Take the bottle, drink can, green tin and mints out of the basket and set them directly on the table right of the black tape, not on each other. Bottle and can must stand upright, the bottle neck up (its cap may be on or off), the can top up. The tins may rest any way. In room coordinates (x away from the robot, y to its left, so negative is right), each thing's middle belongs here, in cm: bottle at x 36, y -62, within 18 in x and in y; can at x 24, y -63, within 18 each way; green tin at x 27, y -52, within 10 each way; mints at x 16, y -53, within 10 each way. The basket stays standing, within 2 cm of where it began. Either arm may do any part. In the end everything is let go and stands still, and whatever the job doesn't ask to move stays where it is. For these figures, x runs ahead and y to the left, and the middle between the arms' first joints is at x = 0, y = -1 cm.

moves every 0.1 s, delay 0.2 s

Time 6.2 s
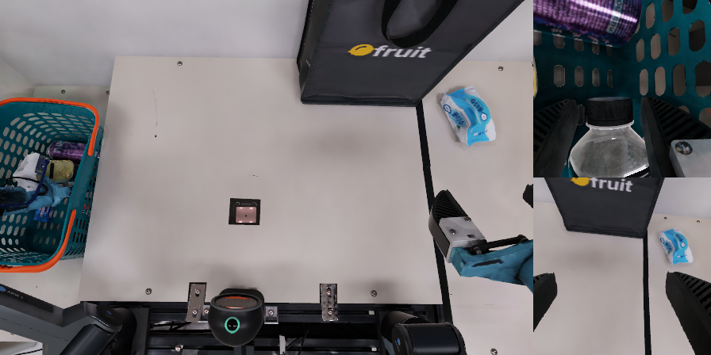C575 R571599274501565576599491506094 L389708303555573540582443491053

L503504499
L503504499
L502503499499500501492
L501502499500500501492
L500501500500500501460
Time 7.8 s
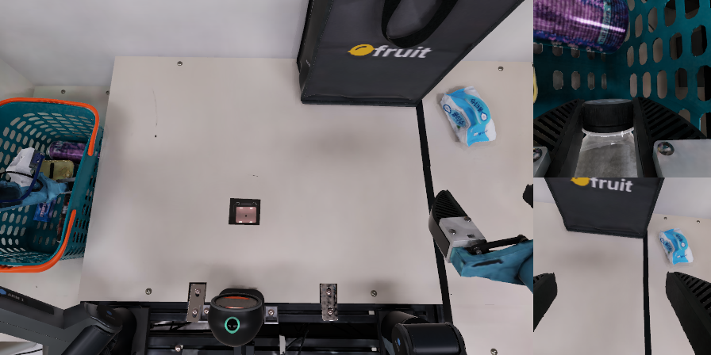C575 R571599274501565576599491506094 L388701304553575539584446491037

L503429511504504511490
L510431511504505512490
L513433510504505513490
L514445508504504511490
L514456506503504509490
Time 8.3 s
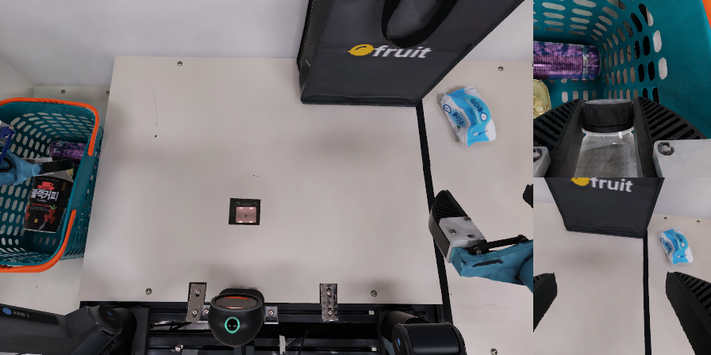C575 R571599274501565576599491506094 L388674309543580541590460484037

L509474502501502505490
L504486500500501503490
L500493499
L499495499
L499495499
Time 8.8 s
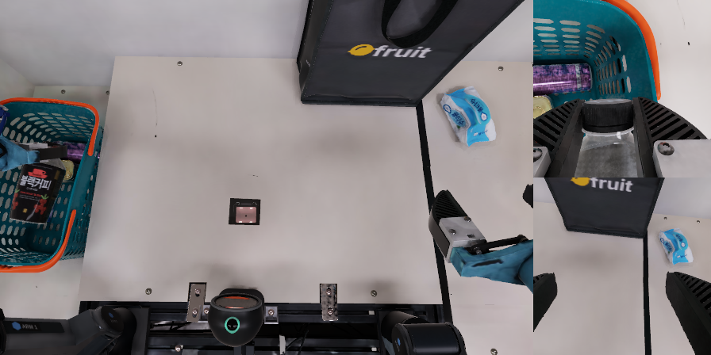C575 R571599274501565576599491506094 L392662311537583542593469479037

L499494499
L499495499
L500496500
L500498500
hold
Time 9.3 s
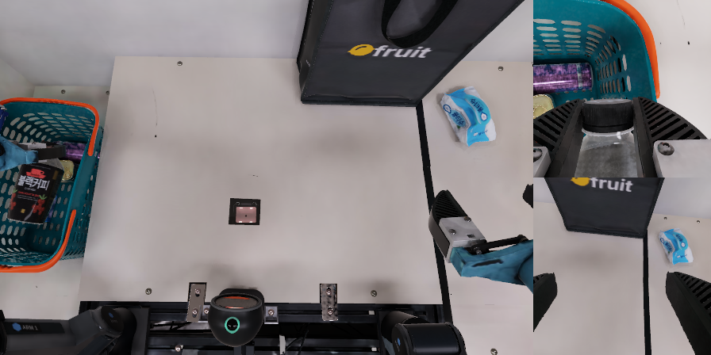C575 R571599274501565576599491506094 L392661311536583542593470479037

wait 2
L508489502501501502490
L515478504502503505490
L526473505503505506490
L533473504502506505490
L538480502501506504490
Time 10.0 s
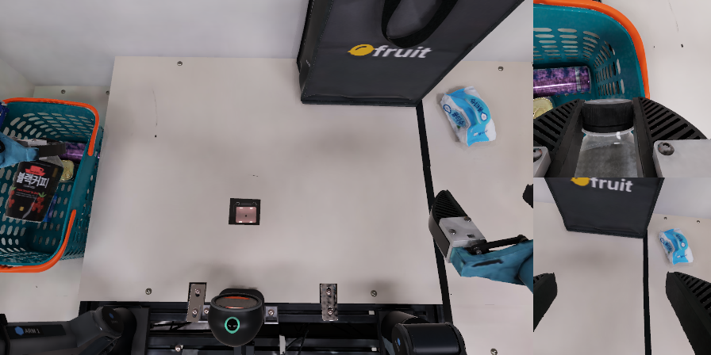C575 R571599274501565576599491506094 L393658312535584542593472478037

L540488500499506502490
L542495497498507500490
L542499496497507499490
L543501495497507499490
L543502494497507499490
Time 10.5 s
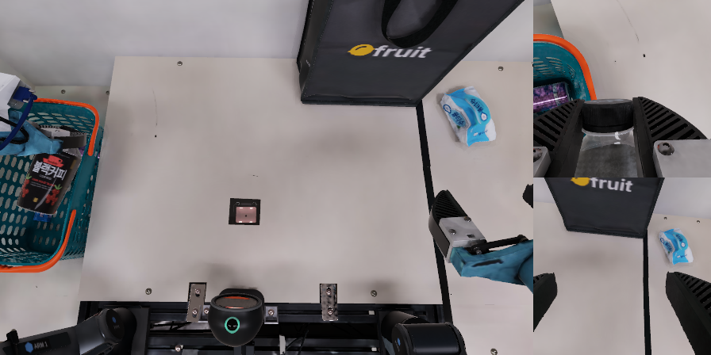C575 R571599274501565576599491506094 L411648313535585540592479466037

L543503494497507498490
L542504494497507498490
L542504494497507497490
L542504494497506497490
L529503496498504498490
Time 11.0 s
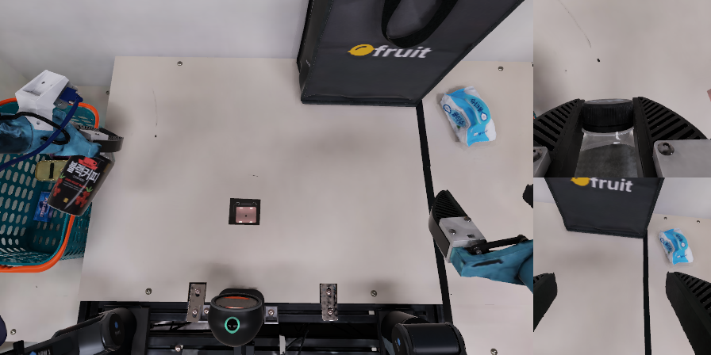C575 R571599274501565576599491506094 L429647311541585532586475456038

L529504496497504498490
L533505495497505497490
L540506493496506497490
L542507493496506497490
L544507492496506496490
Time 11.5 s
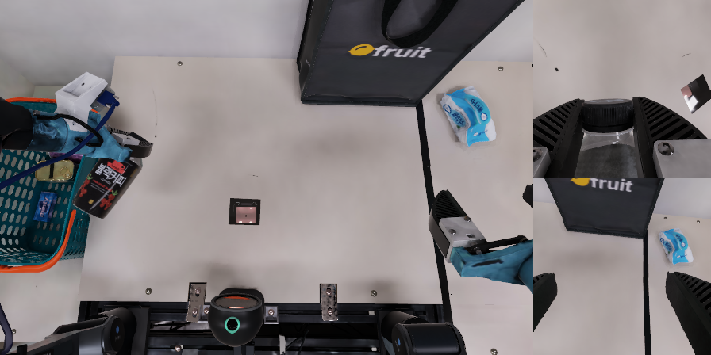C575 R571599274501565576599491506094 L442648309545585526582472450038

L543508492496506496490
L543509493496506496490
L543510494496505496490
L543510494496505496490
L543509494496505496490
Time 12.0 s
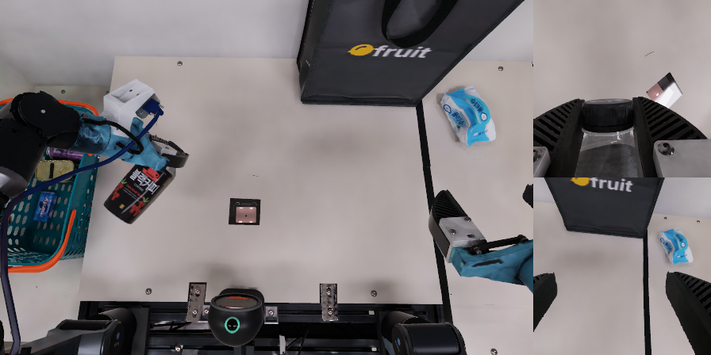C575 R571599274501565576599491506094 L462648304551585515573466441038

L543508494497505497490
L544507494497505497490
L544506494498504496490
L543506494498504496490
L543507494497504496490
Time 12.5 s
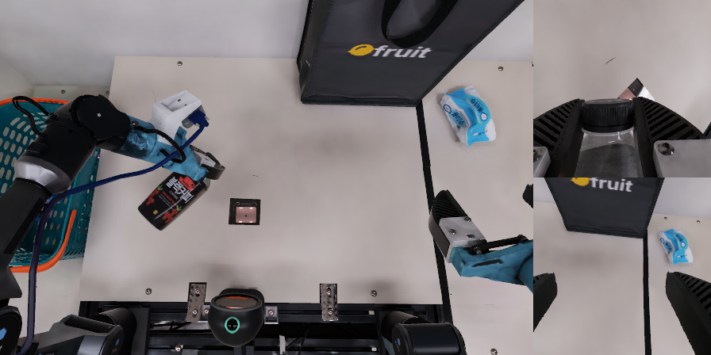C575 R571599274501565576599491506094 L477651299554584505566461436038

L543507494497504497490
L543508493498504497490
L544508492498504496490
L543508491498504496490
L543508490498504496490
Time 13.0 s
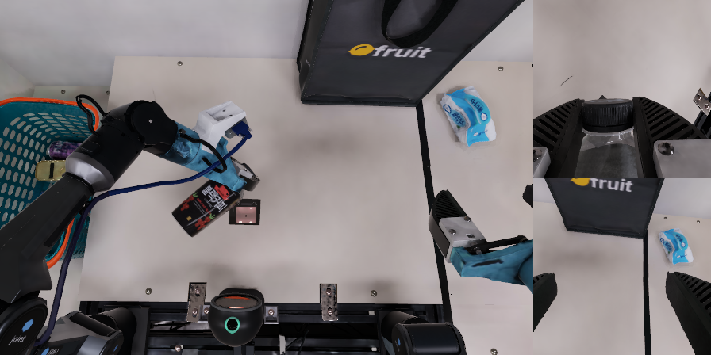C575 R571599274501565576599491506094 L495652294557582497558457431038

L543509489498504497490
L543510489497503497490
L542511488497503497490
L541512487498503496490
L540513486498503496490
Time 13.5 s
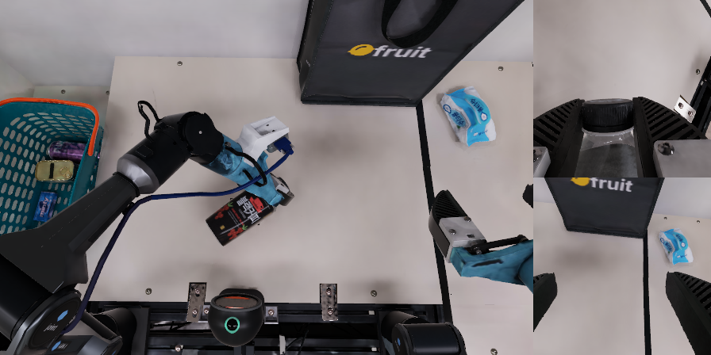C575 R571599274501565576599491506094 L513655287559580488549452427038

L539514486498502496490
L537517483498502497490
L533519482498501497490
L529519484498501498490
L521515490
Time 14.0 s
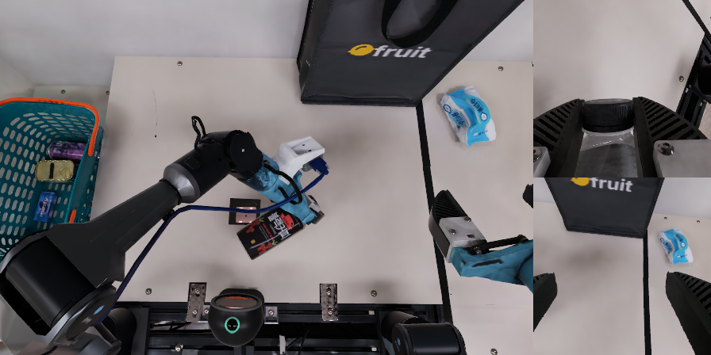C575 R571599274501565576599491506094 L527660279561577482544448427038

L514516493
L511515495
L508518498
L505520499
L503520501
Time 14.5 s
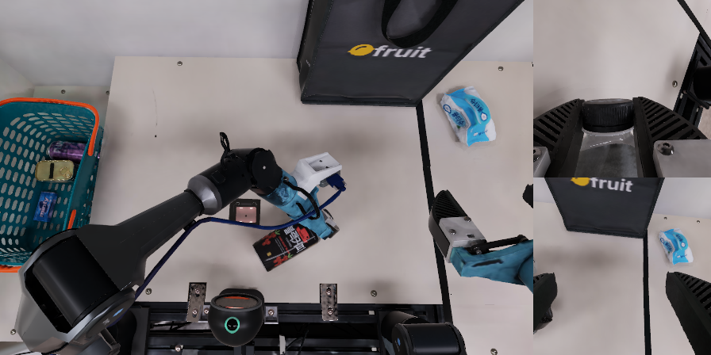C575 R571599274501565576599491506094 L535664273562576479541446426038

L502516502
L501514503
L500514503
L499516504
L499517504
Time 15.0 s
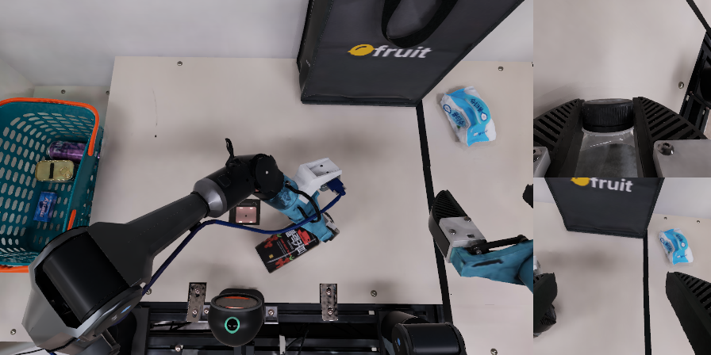C575 R571599274501565576599491506094 L536669272562576479541446426038

L499514505
L499511505
L499509505
L499508505
L499508505
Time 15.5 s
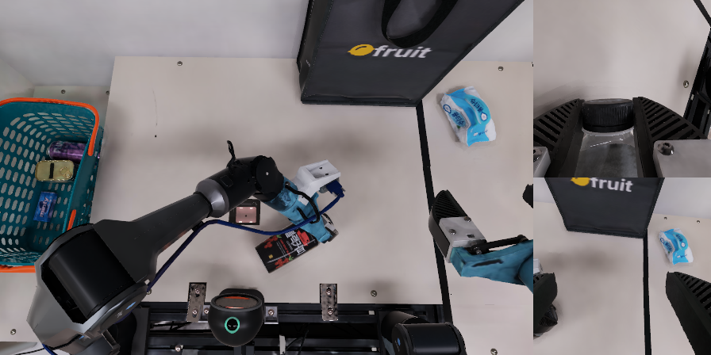C575 R571599274501565576599491506094 L536671272562576479540446426038

L499508505
L499507504
L499504502
L499502502
hold
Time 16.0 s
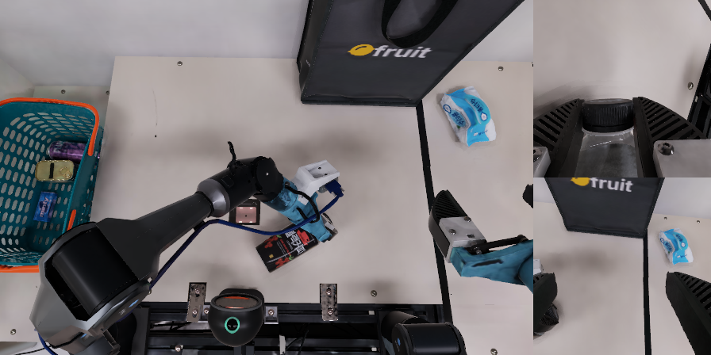C575 R571599274501565576599491506094 L536673272562576479541446427038

hold
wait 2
L500500499499500500523
L500500499499500500523
L500500500500500500519
hold
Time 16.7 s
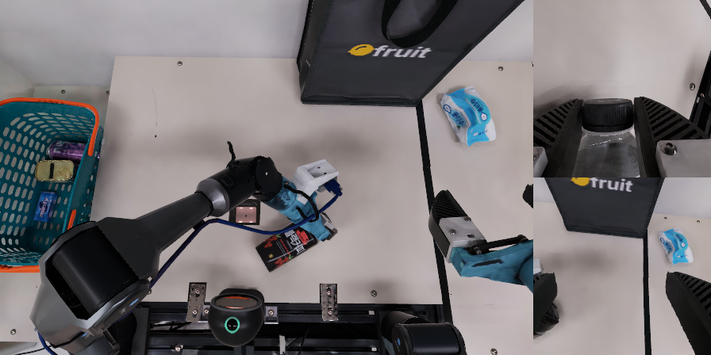C575 R571599274501565576599491506094 L535673273562576480542446427048

hold
hold
hold
R498507504499501502500 L493488505
R497514508499502504500 L486475509
R496517511499503505500 L481467512
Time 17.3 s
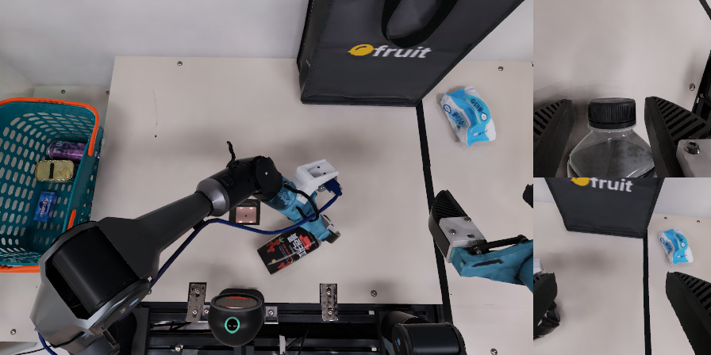C575 R571599274501565576599491506094 L535673273562576480542446427059

R497516512499503505500 L477462513501500500500
R497514512499503505500 L475463514500499500500
R496517512497503505500 L470467514499496501509
R494521513496504507500 L467471515498494502509
R493522512496504508500 L466473515498493502505
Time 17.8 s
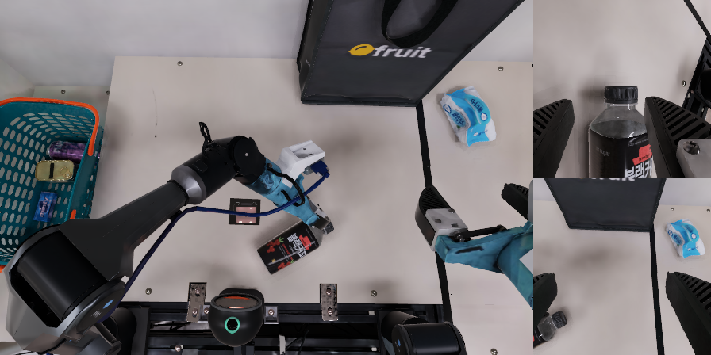C575 R569606277499567574600498503094 L527663279563576481545446429061

R491523511494505508500 L464478515498492502500
R490524510493505509500 L462481515498490502500
R489524509493506510500 L462485513497490503500
R490525507492506509500 L460488512496489503500
R488525505491506509500 L459490512496488503500
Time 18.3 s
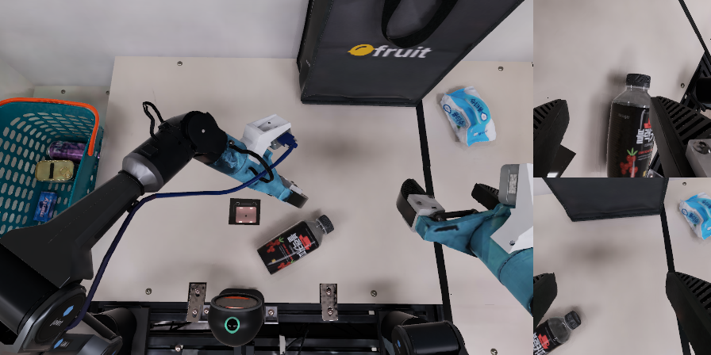C575 R566615280496573569599509496094 L514653288564576488555445437068

R487524504490506509500 L460491511496488503500
R485523502490506510500 L459492511496487503500
R485523501489507510500 L458493511496487502500
R485523499489507509500 L459493510497487502500
R484522498488507509500 L459494509497487502500
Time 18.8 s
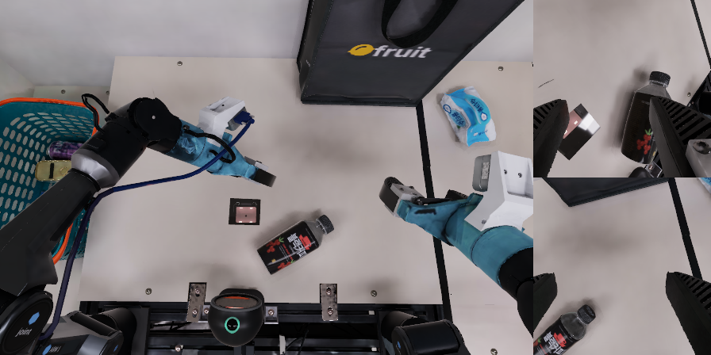C575 R563624281493580560597519486094 L500650294563578496566444450068

R484522496488507509500 L458495509496486502500
R484522495488506508500 L459496508496486502500
R484523493487506508500 L458496508496486502500
R483523492486507508500 L458496508496485503500
R483522492486507507500 L459496507497486502500
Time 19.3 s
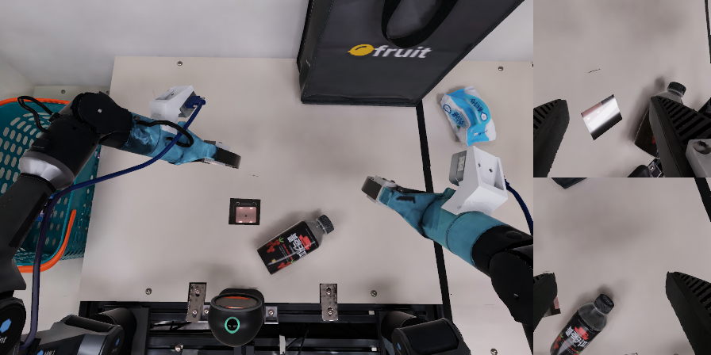C575 R557632281488586550592529473094 L482649301562578506576443468068

R482521491486507507500 L459497506497485502500
R482520490486507507500 L458498506497485502500
R482520490486507507500 L459498506496486502500
R482520489486507507500 L458498506496485502500
R481519489485507506500 L457498505497485502500
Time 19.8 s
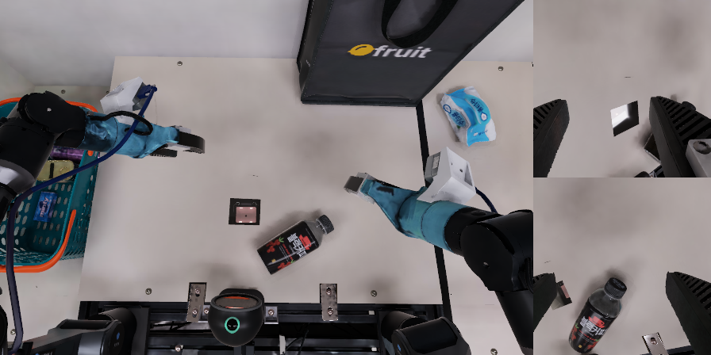C575 R550640279482592534584532457094 L464648307557580518582444490068

R481518488486507506500 L459497505497485502500
R481518488486507506500 L459497505497485501500
R481517488486507506500 L458498505497485501500
R481517488485507506500 L458498506498485501500
R481516488485507505500 L457499506498485502500
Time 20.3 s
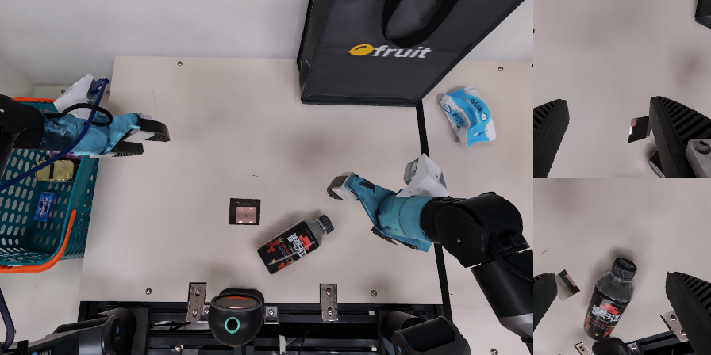C575 R542647276476595521576532443094 L446648310551582527582445512068

R480516487485507505500 L457499506497484502500
R481515486486507505500 L458500506497484502500
R482513487487506505500 L457502506497484501500
R483512488487506504500 L456504506497484501500
R484511489488506503500 L455506506497484501500
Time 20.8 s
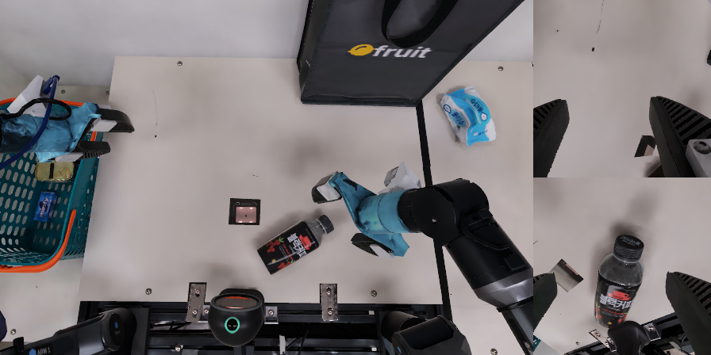C575 R535652273470595508567527431094 L429648313543583535578446533068

R485511489489505503500 L455507506497483501500
R486509490490505503500 L455510507498482501500
R487509490491504503500 L455513507498482501500
R489508491492504502500 L458517508498482500500
R490507493493503502500 L460520508497482500500
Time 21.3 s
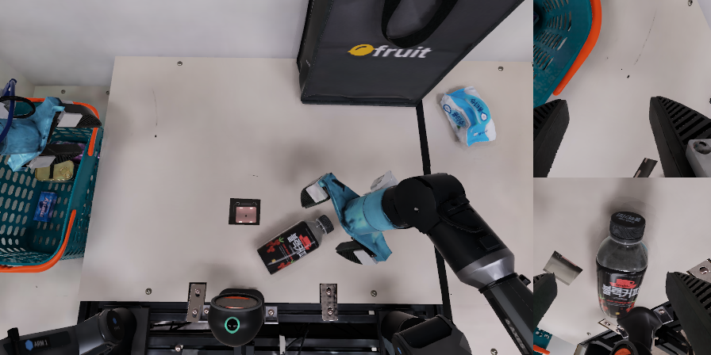C575 R529655270466594498560520423094 L411652315535585540567447552068

R492506494494503502500 L463525507497482500500
R493506495495502501500 L466528507497482499500
R493506495495502501500 L469533505496483499500
R493505495495502501500 L473537504496483498500
R494505495495502501500 L477536503496483498500
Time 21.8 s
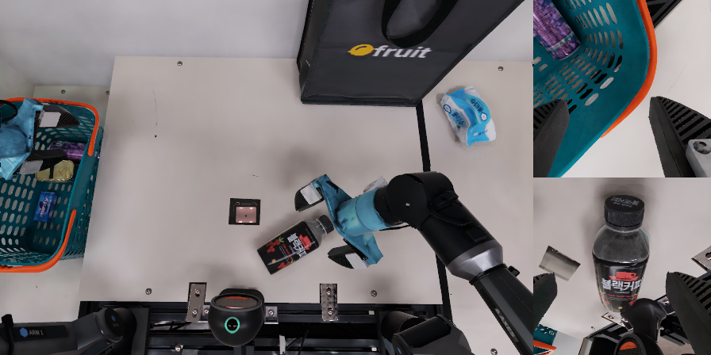C575 R526657268463593493557517419094 L398660317526586544553449568068

R494505495495502501500 L479537503496484498500
R494505495495502501500 L480538503496484498500
R494505495496502501500 L482535502497485499500
R493505494495502501500 L484534502497486499500
R493506494495502501500 L486531502497487499500
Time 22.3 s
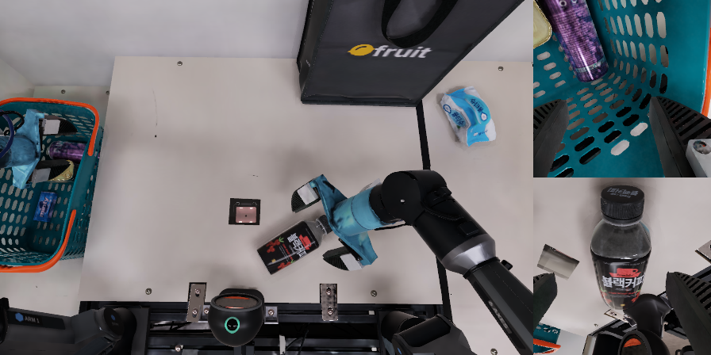C575 R524658268461592490554514417094 L388678318518589543534454582068

R494505495495502501500 L489524501497490499500
R495505495496501500500 L490520500498491499500
R496504496496501500500 L492517500498492499500
R497504496497501500500 L493513500499494499500
R497503497 L495512500499495500500
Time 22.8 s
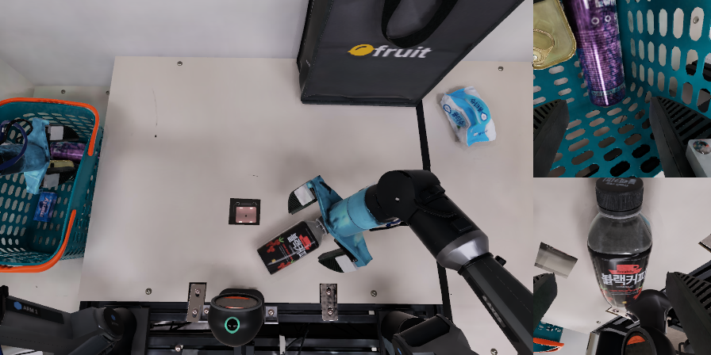C575 R522659267460591488552512415094 L384688318513590541522457588068

R498502497 L495511500499495500500
R498503497 L496509500499496500500
R498503497 L497508499499496500500
R499502497 L497508499499496500500
R500501498 L497508500499496500500
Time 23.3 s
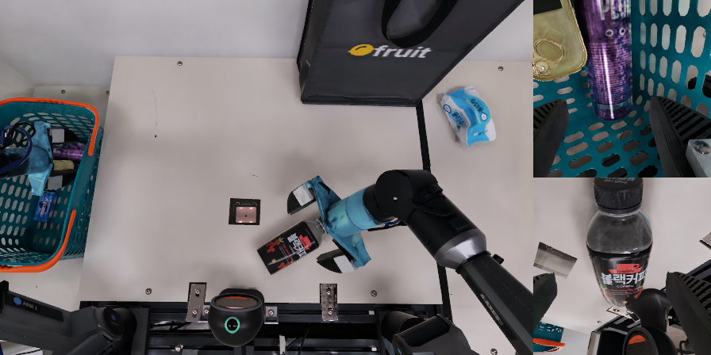C575 R522659266460590487551511415094 L381693318511591541516458589068

L497509500499496499500
L498506499
L498503500
hold
hold
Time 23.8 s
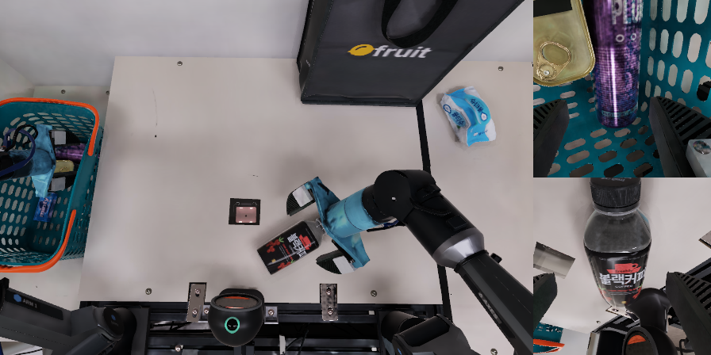C575 R522660266460590486551510415094 L381696318510591540512459591068

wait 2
R495512496499499500500 L501510506501500501500
R491523492498499499500 L503520512502501501500
R486533491 L504529517
R484537492 L506532520502503501500
R487529495 L505524518502503501500
R490521498 L503515514502502502500
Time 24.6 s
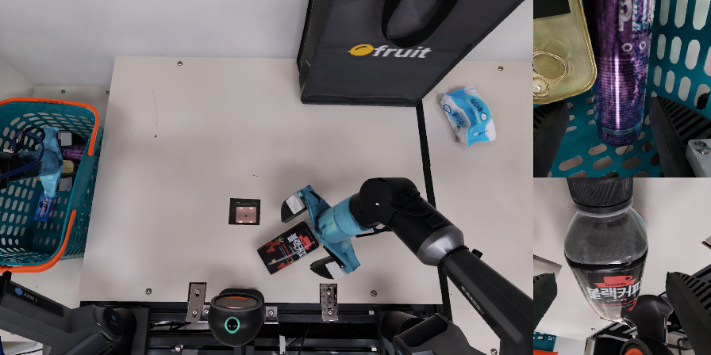C575 R519668263461590483551506414094 L381704321509591540510459591068

R493514500 L502511511
R495511499 L503510508
R496509499 L503508507
R497505500 L503504505500502500495
R498503500 L502502504500502500495
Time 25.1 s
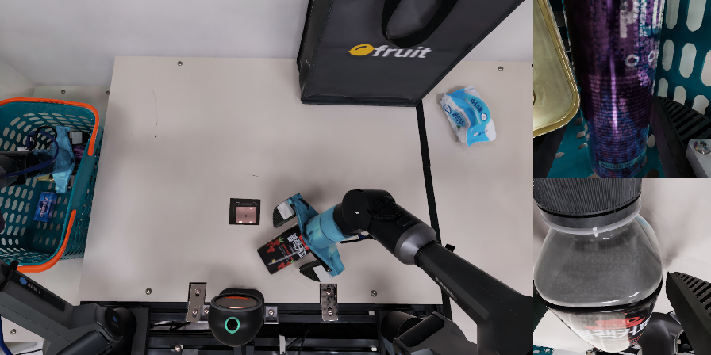C575 R515676262461591484550507414094 L382711325509590542511457590069

L502501503500502501490
L501501502500503501492
R500500500500498500460 L501502501500503501460
R500500500500498500460 L501503499500503501460
R500500500500498500460 L501503499499503501460
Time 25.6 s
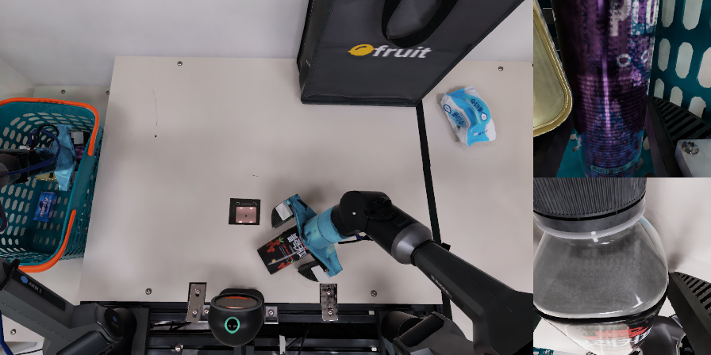C575 R515677262461591485550507414087 L382711326509590542510457590058

R500499500500499500460 L501503499499503501460
R500499500500499500460 L501502499499502501460
R500499500500499500460 L500502499
L500491500
R500498500 L500480502500502501490
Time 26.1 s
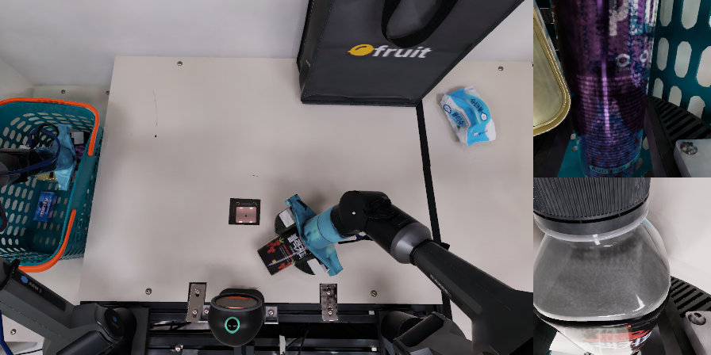C575 R515677262461591484551507414064 L382711326509590542510457590057

R499496500 L498467500
R499494500 L496454500502501502490
R499493499 L494443502504500502490
R499490499 L493436504506499504490
R499487499 L493435504506499504490
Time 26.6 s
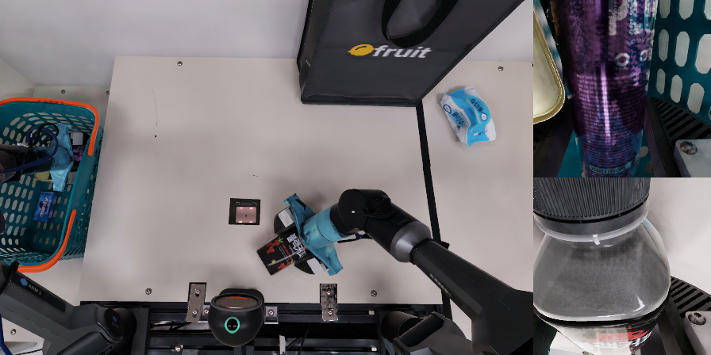C575 R514677262461590483552507415064 L382707324509592538516461590057

R498483500 L496437504507500505490
R498481500 L498438503507501505490
R500480500 L499440504508502506490
R501480500 L500441504509502506490
R505475503 L502435505510503507490
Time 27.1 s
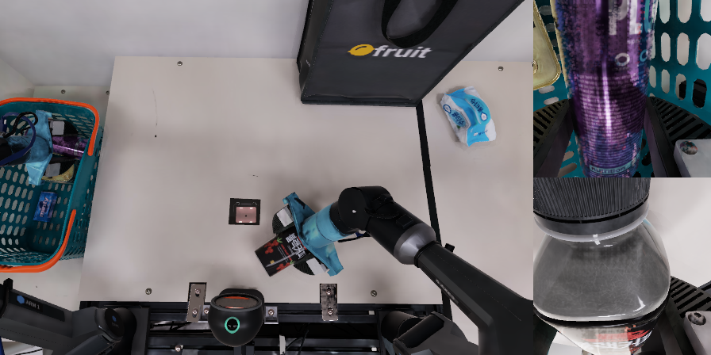C575 R513672261461590483553507415064 L381689324505591542523458588057

R508471507502501499490 L504429505511504509490
R513471511504502498490 L507431506512505509490
R518473514505503497490 L509437507512505509490
R515483511504503498490 L508455506509502506490
R509491506503502499490 L506469505506501503490
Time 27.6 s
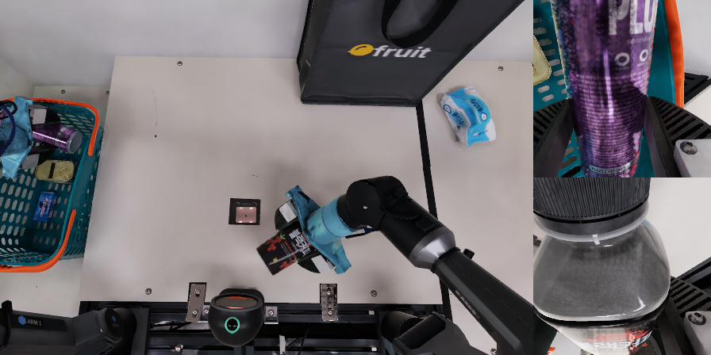C575 R515662263462591484554508416064 L381670325500587550534453581057

R505496503 L503477504505499501490
R503496502 L502479504505498500490
R503497502 L501478505505498501490
R503497502 L501478505505498501490
R502498502 L501480505505498501490
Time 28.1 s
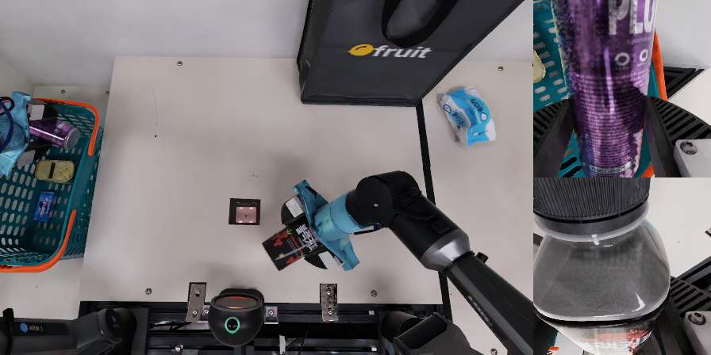C575 R517660265463592486553509416064 L382666325499586552538453579057

L500486504504499500490
L500492503
L499497502
L499498502
L499498501
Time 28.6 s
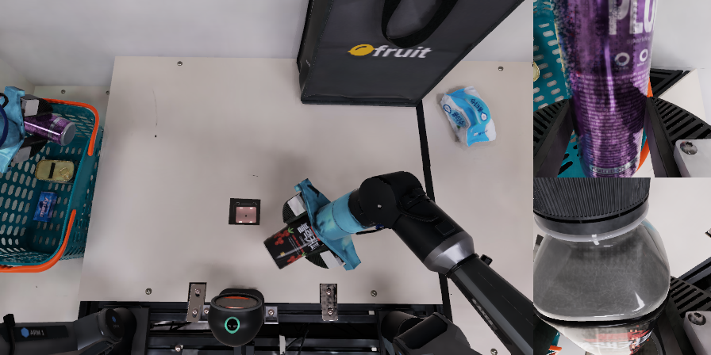C575 R518659265463592488552510415064 L383661326498584555538450578057

L499498501
hold
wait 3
R509496505502500498490 L506488502503502503490
R518491511505500496490 L512474504505505506490
R525490516507500495490 L521468506507507508490
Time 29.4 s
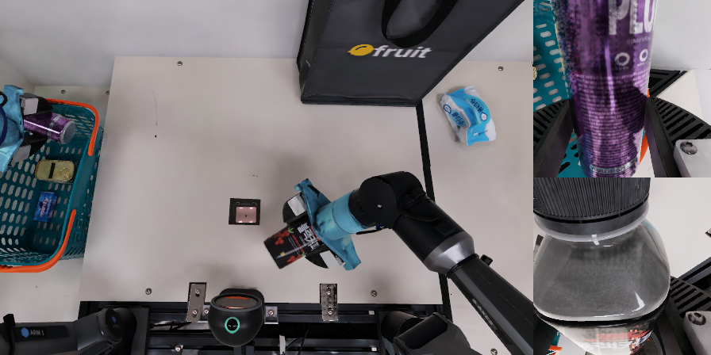C575 R518659265463592488552510415064 L383660326498583556538449577057

R528491518508500495490 L529469508508509509490
R530494518509499494490 L534478508507510510490
R531496518509498494490 L535484508507509510490
R533497518509497493490 L536489509507509509490
R534498519509497493490 L537491509508509509490
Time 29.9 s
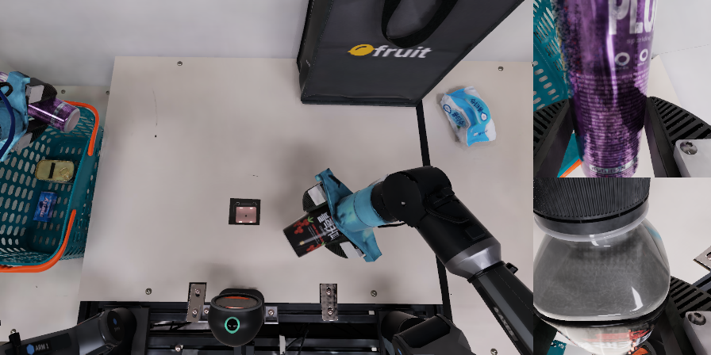C575 R529656271469595497551514415064 L394647329497576564550445567057

R534498518509497493490 L537491510508510509490
R535498518510497492490 L538492510509510509490
R535499518510497492490 L539493510509509508490
R536500517509497492490 L540493510509509508490
R536501518509497492490 L540494510509509507490
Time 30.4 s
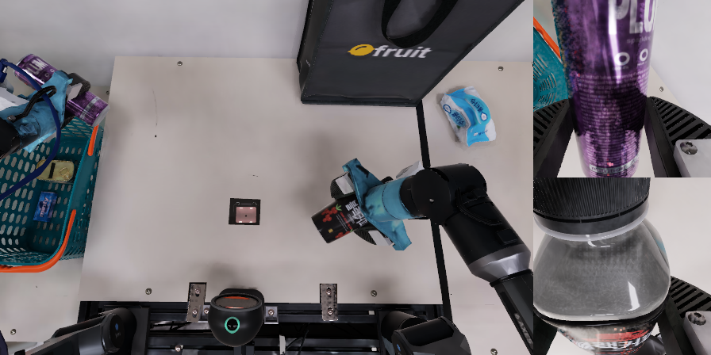C575 R542655277477597506554518417064 L409644332500571571564446554057

R536501519509497492490 L540495510510509507490
R536501519510497492490 L539496509510509508490
R536501518510497491490 L540496508510509507490
R537501518509496491490 L541496508510509507490
R537500518509496491490 L541496508511509507490
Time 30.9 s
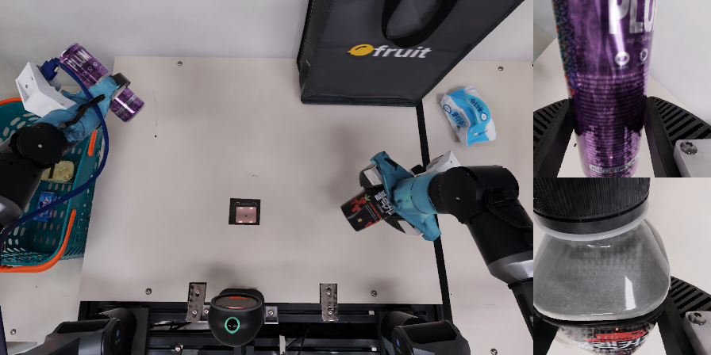C575 R558655284489598517557521420064 L429643335507563578576447536057

R537500518509496491490 L540497507511509506490
R537500518509497490490 L540498506511509506490
R537499518509497490490 L540500506510509506490
R537498518509497490490 L541503506510510506490
R538498518509496490490 L542503505511510506490
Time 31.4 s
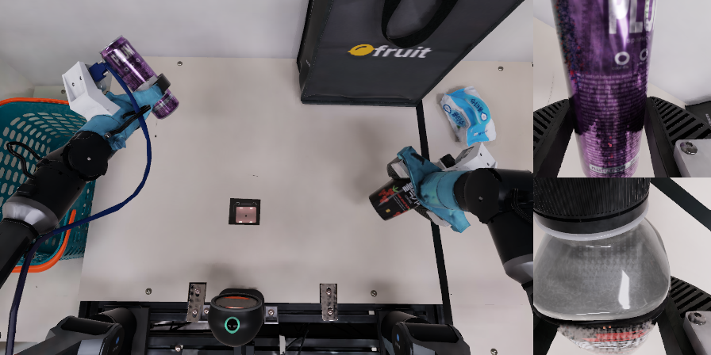C575 R572656289498597526561522423064 L446641336514554583583449520057

R538499518509496490490 L543502504511511506490
R538499518508496489490 L544500503512511506490
R538499518508496489490 L545499503512510505490
R538500518508497489490 L545499503513511506490
R538500517508497489490 L545499502513511506490
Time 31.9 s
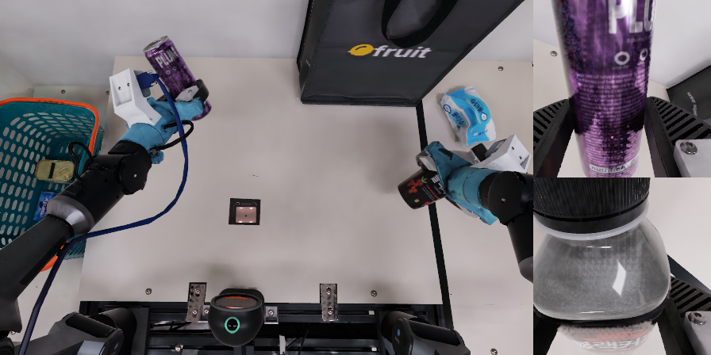C575 R589654295511592537565522427064 L465643337523546586589454501057

R538500517507497489490 L545500500513510505490
R538499517507496489490 L546499499514511505490
R539499517507497488490 L546498499514511505490
R539498517507497488490 L546497498514511505490
R538498517508497488490 L547495498515511505490
